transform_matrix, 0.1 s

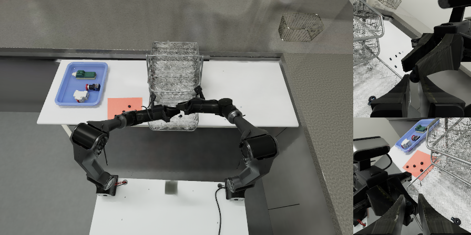R 325 -30 204, 26 88 -39, 74 -44 -51, 17. L 309 -19 187, 32 -93 -19, -76 -37 54, 14. Camera -161 -27 978, 48 1 -88, 3 -100 0
right matrix: 0.620 0.742 0.255 0.325 0.161 -0.439 0.884 -0.030 0.768 -0.507 -0.392 0.204; gripper: 0.017
left matrix: 0.571 -0.757 0.318 0.309 0.028 -0.369 -0.929 -0.019 0.821 0.539 -0.189 0.187; gripper: 0.014

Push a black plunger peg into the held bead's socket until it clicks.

right matrix: 0.596 0.689 0.413 0.340 0.269 -0.655 0.706 -0.093 0.757 -0.310 -0.576 0.205; gripper: 0.016
left matrix: 0.474 -0.729 0.493 0.309 -0.154 -0.620 -0.769 -0.018 0.867 0.289 -0.407 0.161; gripper: 0.000
